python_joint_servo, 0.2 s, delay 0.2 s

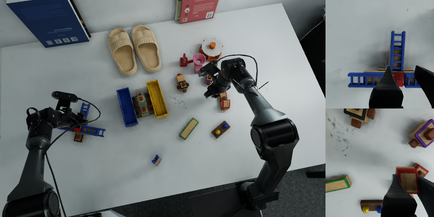R joints 2 118 -89 3 65 -23, 405 -272 58, 0 0 -100, 41 -91 0, 31. L joints 4 103 -73 -10 50 30, 396 296 87, 25 -11 -96, -37 -93 0, 47. Camera 118 13 930, 29 -6 -96, -19 -98 0
right.servo_j([0.037, 2.061, -1.562, 0.059, 1.134, -0.393])
right.gripper.move(0.031)
left.servo_j([0.070, 1.794, -1.266, -0.176, 0.864, 0.520])
left.gripper.move(0.047)

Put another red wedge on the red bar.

right.servo_j([-0.032, 2.048, -1.560, 0.056, 1.120, -0.111])
right.gripper.move(0.018)
